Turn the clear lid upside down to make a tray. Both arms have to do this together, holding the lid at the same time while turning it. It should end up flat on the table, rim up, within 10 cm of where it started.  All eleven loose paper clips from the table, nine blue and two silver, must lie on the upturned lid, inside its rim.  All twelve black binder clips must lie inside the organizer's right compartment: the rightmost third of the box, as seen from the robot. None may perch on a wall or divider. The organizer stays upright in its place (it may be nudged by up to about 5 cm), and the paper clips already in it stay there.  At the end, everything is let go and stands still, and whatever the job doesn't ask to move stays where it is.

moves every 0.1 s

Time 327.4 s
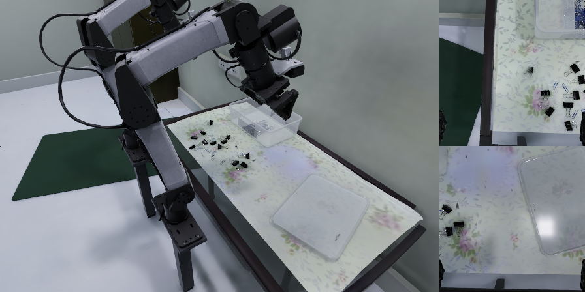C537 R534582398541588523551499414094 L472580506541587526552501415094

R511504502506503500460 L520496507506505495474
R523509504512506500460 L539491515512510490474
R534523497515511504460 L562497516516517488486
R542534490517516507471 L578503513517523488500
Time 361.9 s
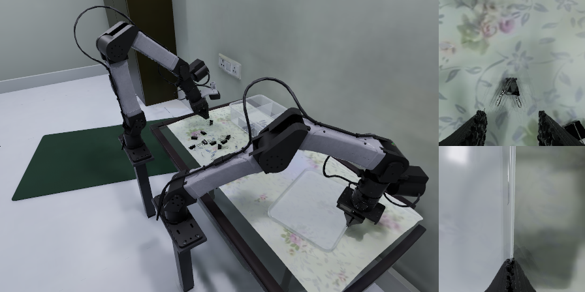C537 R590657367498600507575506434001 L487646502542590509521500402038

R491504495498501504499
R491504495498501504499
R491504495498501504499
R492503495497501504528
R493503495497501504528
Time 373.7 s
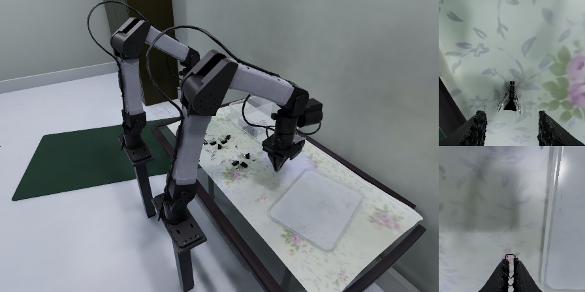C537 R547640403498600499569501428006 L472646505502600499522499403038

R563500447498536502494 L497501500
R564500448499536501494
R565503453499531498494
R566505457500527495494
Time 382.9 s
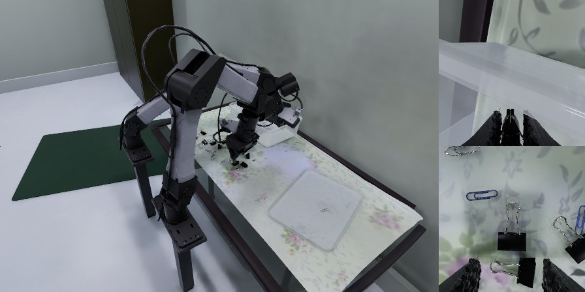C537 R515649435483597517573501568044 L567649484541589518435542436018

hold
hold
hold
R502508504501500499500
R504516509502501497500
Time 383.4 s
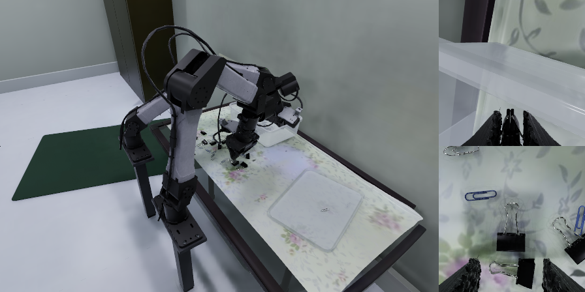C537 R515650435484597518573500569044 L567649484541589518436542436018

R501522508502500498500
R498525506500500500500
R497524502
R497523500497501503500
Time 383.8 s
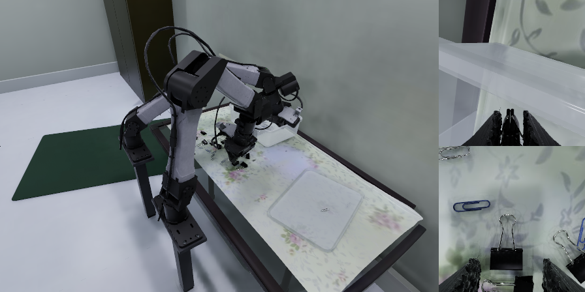C537 R514654437486597519572497569044 L567648484541589518436543436018

R497519499497501503500
R499515499497501503500
R499512499498501502500 L499502500
R498511499497501502500 L499502499
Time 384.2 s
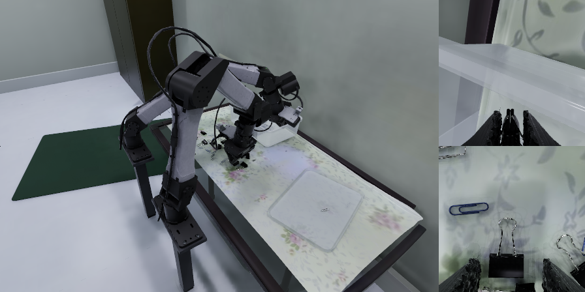C537 R514656437486597519572497569044 L567648484542589518436543436018

R498511498497501503500 L499502500
R498510498497500503500 L498503499
R499509498498500502500 L498503499
R500504499 L498503499
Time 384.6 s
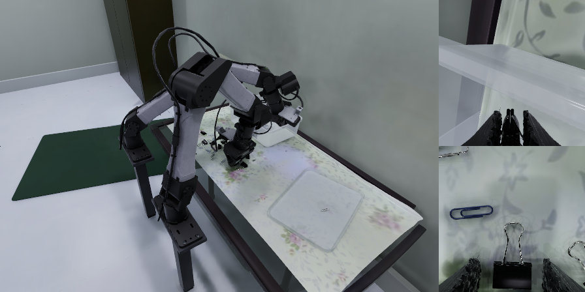C537 R513658437484597517573500569044 L567648484542589518436543436018

L498503499
L498503499
L499503500
L499503500
L499503499
L499503500
L499503500
L499503499
L499503500
L499502500
L499503500
L499502500
L499503500
L499503500
L499502499
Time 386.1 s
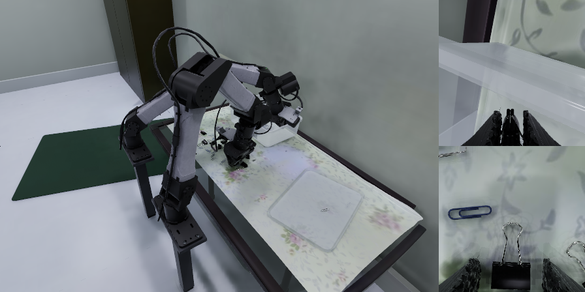C537 R514658437484597517573500569044 L567648484541589518436542436018

hold
R500500500500500500460
R500500500500500500460
R500501500500500500476
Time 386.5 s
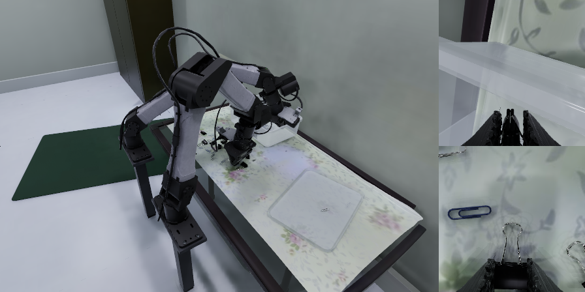C537 R514658437484597517573500569023 L567649484541590518436542436018

R500501500500500500477
R500501500500500500477
hold
L502499500500500500520
L502498500501500499520
L503489500501500497517
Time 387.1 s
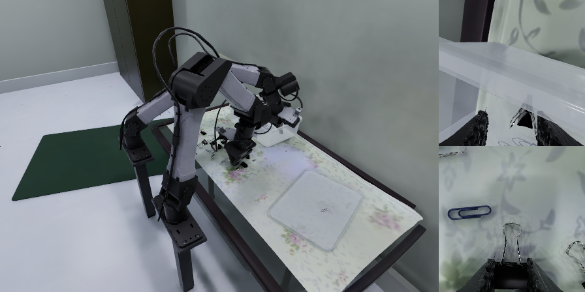C537 R514658437484597517573500569023 L567649484541590518436542436036

L503480501501500496500
L502460501501500492500
L502440502502500489500
L501421502502499486500
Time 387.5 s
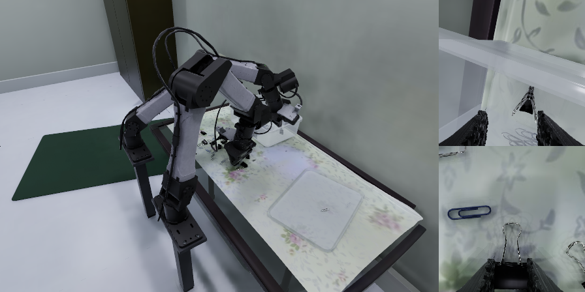C537 R514658437484597517573500569023 L566642483544588518437545437036

L502411502503499484500
L484424498501499490500
L466439494499500496500
L442469487496500504500
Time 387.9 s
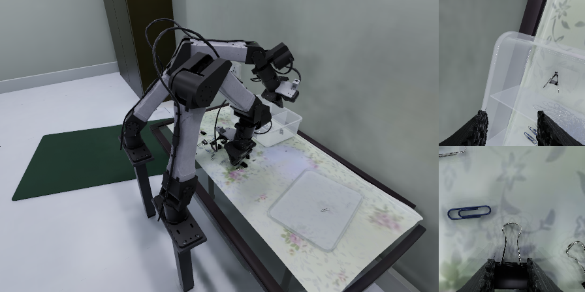C537 R514658437484597517573500569023 L564621483553582520442552437036

L429491483494501509500
L421511479491501511500
L422519478489501510500
L422524478488501509500
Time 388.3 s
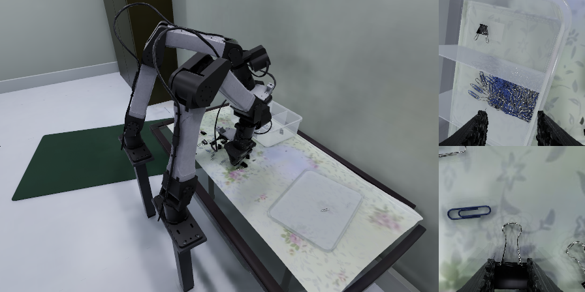C537 R514658437484597517573500569023 L533625476538592511434535434036

L426522479487501506500
R497500496498500502490 L428521481487500505500
R493500493496500503490 L429521480487500504500
R489491488494500505490 L429523483487500504500
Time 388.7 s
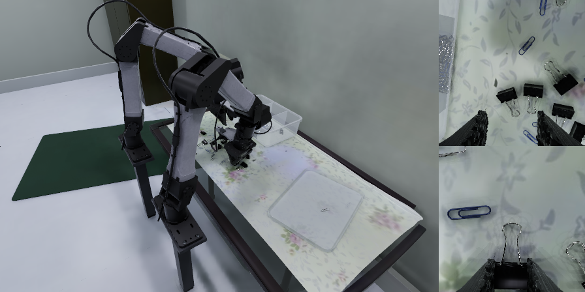C537 R514658437484597517573500569023 L505635468527596498430519432036

R486482484492501507490 L428525484487500505500
R496463488493503502490 L434523485488500505500
R509444496495506496490 L440521486490500504500
R535433518499509486490 L452517488492500503500
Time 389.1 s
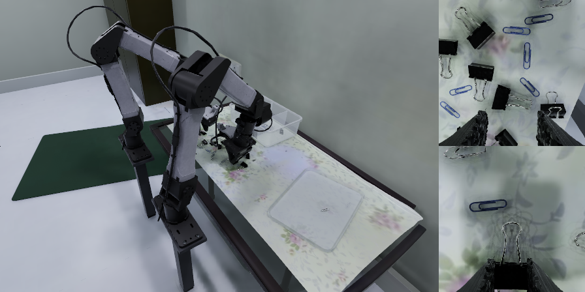C537 R514652436483598513574504567023 L481643463520597488430505428036

R552429532501511479490 L459515491493501503500
R560435538501513476490 L471511494494501502500
R559445539498513477490 L477509496496501502500
R557457542498512480490 L487505497497502501500
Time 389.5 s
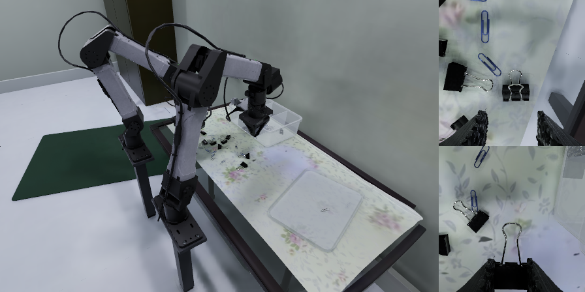C537 R532635450506598520578483560023 L472647462517597485431501427036

R558460546500512481490 L493502498
R556464548504509483490 L496501499
R553467550506507484490 L496501499
R547478546506505487490 L496501499
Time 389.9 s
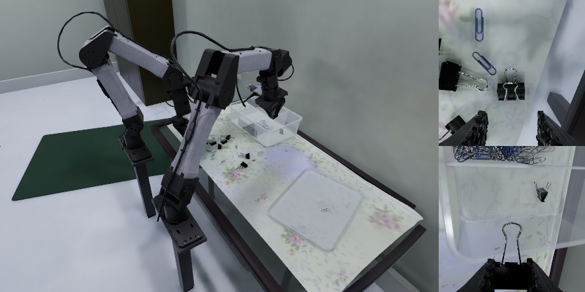C537 R553626470526593524578465552023 L471647461517597483431500428036

R542486544506504490490 L497500500
R529505531503503495490 L498500500
R518519520499503498490
R507531506495503502490
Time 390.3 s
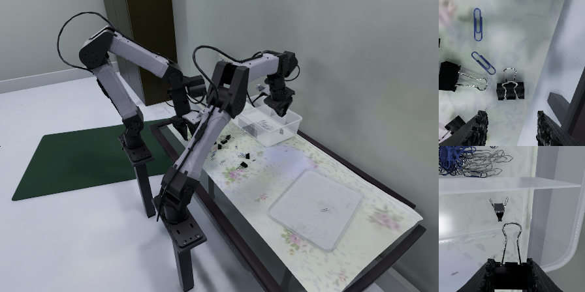C537 R562631480530592526577461551023 L471647461517597483430500429036

R503533502493503503490
R500530499493502503490
R500527499494502502490
R501517500496502501490
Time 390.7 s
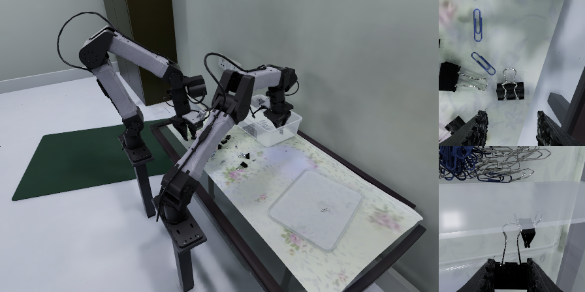C537 R562648479523596517580471553023 L471647461518597482430500429036

R502510502497502500490
R502500503
R503492503
R502487501500502497490
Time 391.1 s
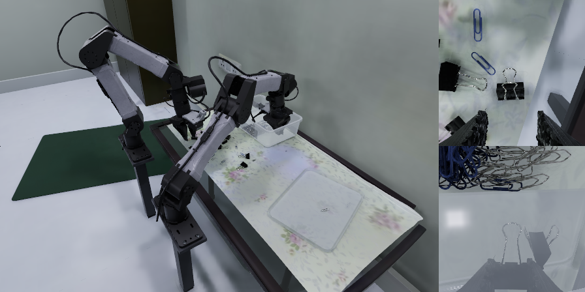C537 R562653479521596516580473554023 L471647461518597482430500429036

R502486502500502497490
R502486502500501497490
R502488502
R500493500
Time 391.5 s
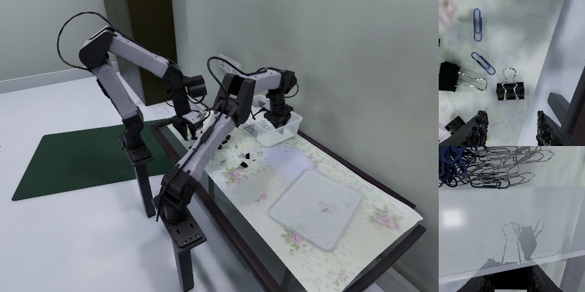C537 R563650480524596516580471553023 L471647461518597482430500429036

R499497499
R499498499
R500497500
R500498501
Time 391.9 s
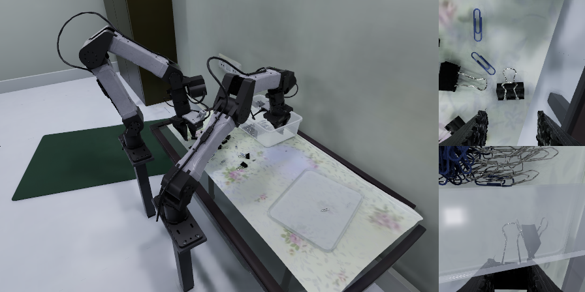C537 R563650480524596515580472553023 L471647461517597482430500429036

R501497501
R501498501
R501498501
R501498501
R501498501
R500498501
R501498501
R501498501
R501498501
R501498501
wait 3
L500500502500483503506
L500500504500466506506
L500500504500450508500
L500499504500440510500
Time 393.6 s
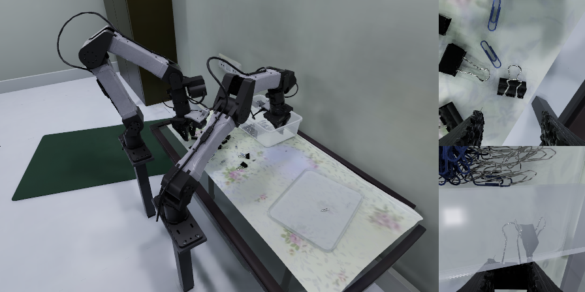C537 R563650480524596515580472553023 L471647462517597485448495414042

L501499502501433511500
L503498501501428511500
L507497501502428511500
L511497501503430510500
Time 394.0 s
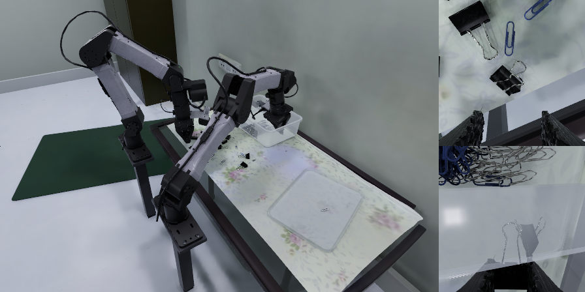C537 R563650480524596515580472553023 L470648460510599492517490402042

L513497502504437509500
L512497502504443508500
L511498503504453507500
L510498503504461506500
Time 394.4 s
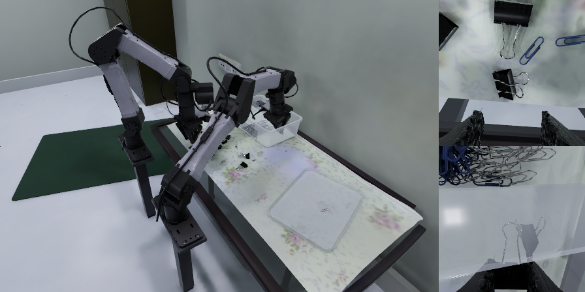C537 R563650480524596515580472553023 L473648459503600495564494424042

L509498504504473504500
L508498504504481503500
L507498504505489502500
L507498504505494501500
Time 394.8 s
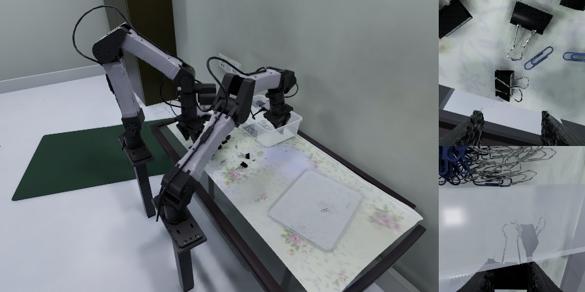C537 R563650480524596515580472553023 L473648459501600495578497437042

L506498504505497500500
L506498505505498500500
L506498505504499500500
L506498504504500500500
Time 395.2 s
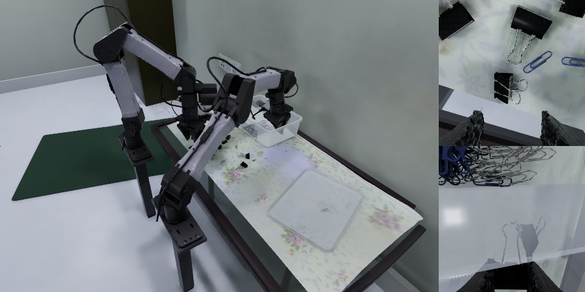C537 R563650480524596515580472553023 L474648459501600497579498439042

L503499503
hold
hold
hold
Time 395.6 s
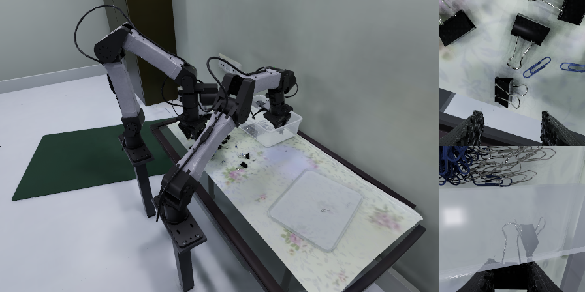C537 R563650480524596515580472553023 L475648460500600500579499439042

hold
hold
L504505500499503499500
L507510502500506497500
L508515502500506497500
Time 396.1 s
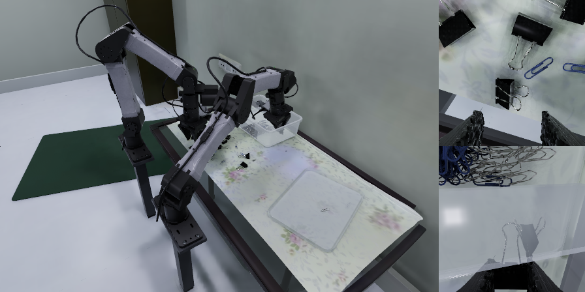C537 R563650480524596515580472553023 L475649460500600500578500437042

L508517502500505496500
L503521501500504497500
L500522501499503498500
L499520501499502499500
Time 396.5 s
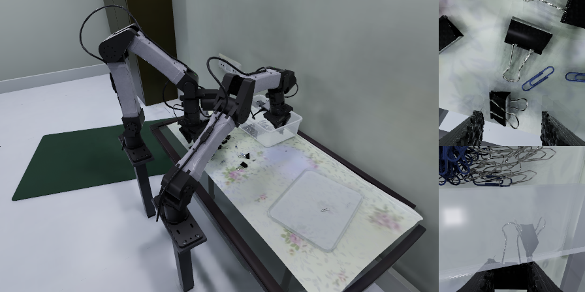C537 R563650480524596515580472553023 L475654460500600500576500436042

L498518501499502500500
L499514501
L499510501
L500507501
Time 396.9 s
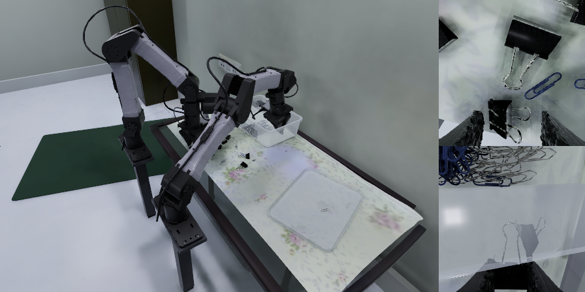C537 R563650480524596515580472553023 L475656460499600500576501435042

L500506501
L499506501
L499506501
L499505500
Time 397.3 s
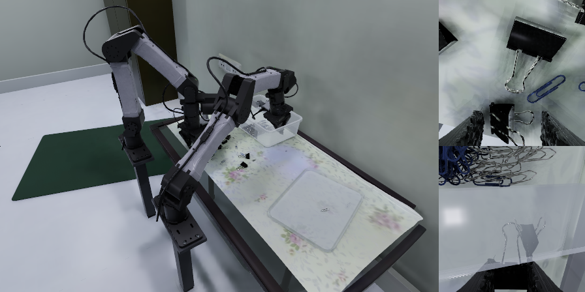C537 R563650480524596515580472553023 L475657460499600500576501435042

L501502500
hold
hold
L500502499
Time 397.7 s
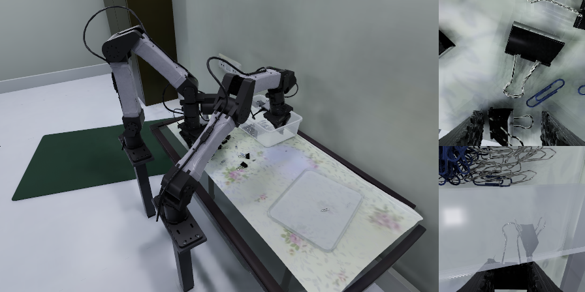C537 R563650480524596515580472553023 L475657461500600500575500434042

L499504498
L499504498
L498504498
L497504498
L498504498
L498504498
L498504498
L498504498
L498504498
L498504498500500501460
L498503498500500500460
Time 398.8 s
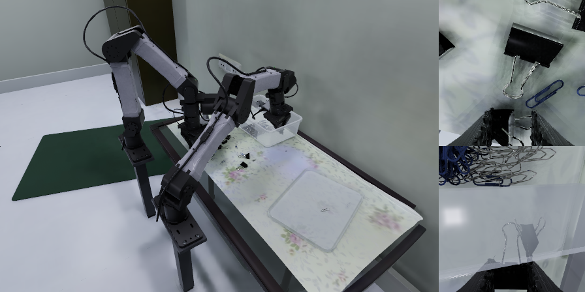C537 R563650480524596515580472553023 L475657461500600500575500434028

L497503498499500501473
L497503498499500501473
L497503498499500501473
L497503498
L497503498
L497503498
L497503498
L497503498
R500499501501500500522 L497503498
R501499501501500500522 L497503498
R501490501502501499520 L497503498
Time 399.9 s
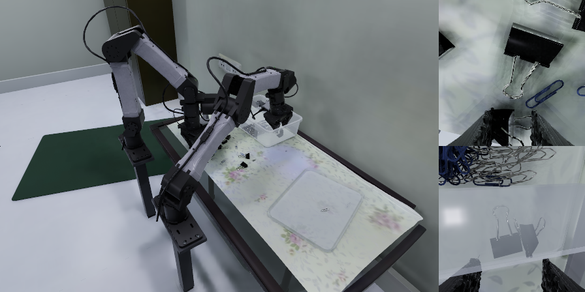C537 R563650480524596515580472553044 L475657461500600500575500434028

R500481501503500497500 L497503498
R499461501506500495500 L497503498
R499442500509500493500 L497503498
R499426499511500491500 L497503498
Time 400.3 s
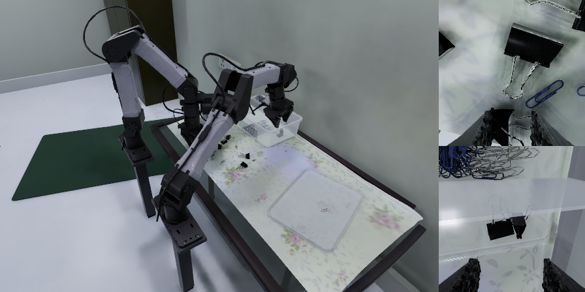C537 R563640480528594519579466552045 L475657461500600500575500434028

R499422499512500491500 L497503498
R489436487509505495500 L497503498
R479453475506510501500 L497503498
R465482461506524509500 L491503498500500504490
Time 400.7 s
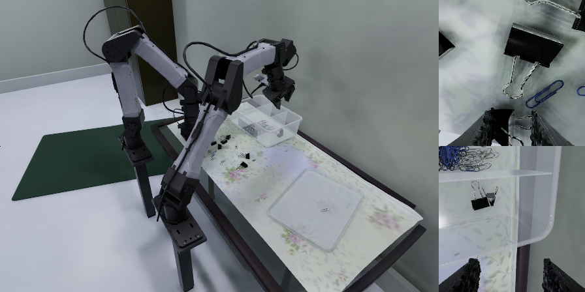C537 R559619476534590527579457544045 L475657461500600500575500434028

R459502453508536514500 L484503498499500506490
R454526449512551518500 L478493498499499509490
R454537453517561518500 L472483497499499512490
R455545455519567517500 L486463498500492506490
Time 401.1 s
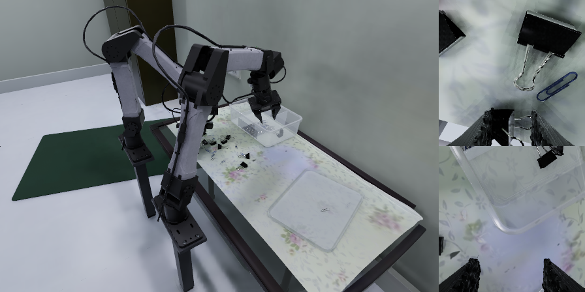C537 R542628455525595516597474502045 L472657461495600500575503434028

R457545457520569515500 L507442500500485497490
R463540463519564512500 L544435507501472488490
R466536467517558511500 L562441513501461486490
R472529475515548508500 L568456518501452489490
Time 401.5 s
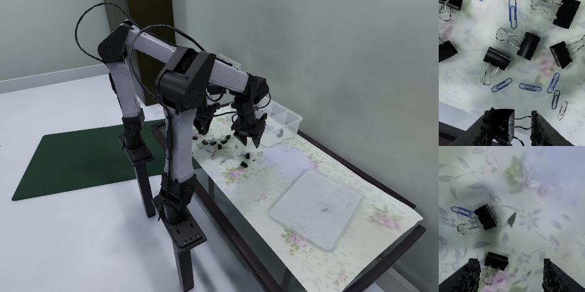C537 R528641439521597511585487450045 L485640463509600501586493449028

R475526478512540507500 L567468520500448492490
R481520485509529505500 L567472521501447492490
R485516490507520504500 L569470523502446491490
R491510497506512502500 L573469523502451489490
